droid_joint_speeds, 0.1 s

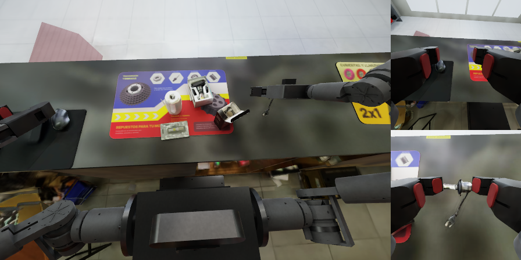R joints -94 -55 -58 98 -51 68 35, 593 -375 73, 58 -1 -82, -3 -100 0, 55. L joints -137 43 64 -104 -135 93 -30, 415 501 273, 80 -1 -60, -1 -100 0, 106. Torso joints 434. Base. Camera 165 7 704, 36 -4 -93, -5 -100 2

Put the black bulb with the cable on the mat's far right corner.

[-0.61, -0.39, -0.01, -0.82, 0.13, -0.19, -0.32, 0.59, 0.00, 0.00, 0.00, 0.00, 0.00, 0.00, 0.00, 0.00, 0.000, 0.000, 0.000, 0.00]
